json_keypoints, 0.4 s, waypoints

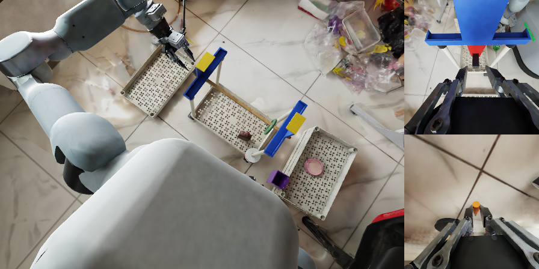R 163 -232 26, 14 -34 -93, 94 35 2, 16. L 411 271 360, -5 -70 -72, -100 8 0, 42. Camera 91 18 1181, 14 8 -99, 52 -85 0
{"right": {"points": [145.4, -191.7, 137.7, 145.5, -238.4, 25.7, 179.6, -225.7, 26.4]}, "left": {"points": [417.3, 354.2, 446.2, 380.0, 273.2, 360.0, 441.8, 268.3, 360.2]}}

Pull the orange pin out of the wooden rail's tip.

{"right": {"points": [143.9, -192.9, 129.0, 135.6, -243.3, 17.4, 184.0, -225.4, 17.7]}, "left": {"points": [416.9, 354.1, 445.5, 379.1, 273.3, 359.3, 441.3, 268.2, 359.4]}}
